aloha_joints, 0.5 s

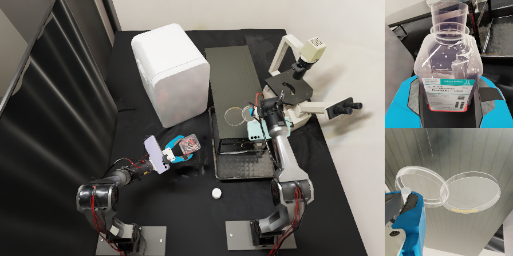R joints 5 96 -96 -11 67 -38, 462 -295 217, 49 -12 -86, 4 99 -11, 10. L joints 2 96 -27 66 -58 133, 365 25 105, 52 -78 -34, -84 -42 -35, 79. Camera -93 9 1052, 51 -1 -86, -4 -100 -1
[0.035, 1.684, -0.464, 1.156, -1.010, 2.329, 0.56, 0.079, 1.668, -1.673, -0.185, 1.172, -0.661, 0.07]

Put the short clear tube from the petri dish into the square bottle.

[0.035, 1.684, -0.464, 1.156, -1.010, 2.329, 0.28, 0.077, 1.660, -1.692, -0.174, 1.167, -0.672, 0.04]
